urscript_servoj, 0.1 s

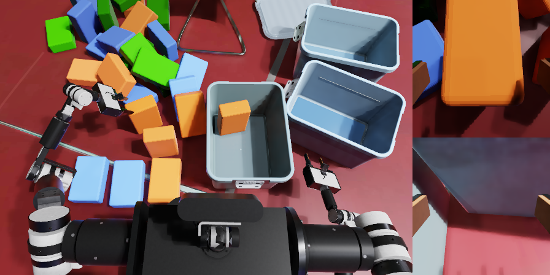R joints 68 -79 -76 -116 33 28 2, 404 -456 196, 93 3 -36, -10 -93 -35, 74. L joints -124 -60 119 -94 -62 80 32, 626 414 255, 26 -52 -82, -89 -46 0, 74. Camera -44 30 1406, 41 1 -91, 3 -100 0
servoj([1.1818, -1.3870, -1.3313, -2.0205, 0.5817, 0.4911, 0.0363]) # right
rq_move(0) # right
servoj([-2.1684, -1.0428, 2.0807, -1.6474, -1.0762, 1.3971, 0.5584]) # left
rq_move(0) # left

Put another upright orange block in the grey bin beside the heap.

servoj([-2.1716, -1.0634, 2.0952, -1.6127, -1.0689, 1.3873, 0.5774]) # left
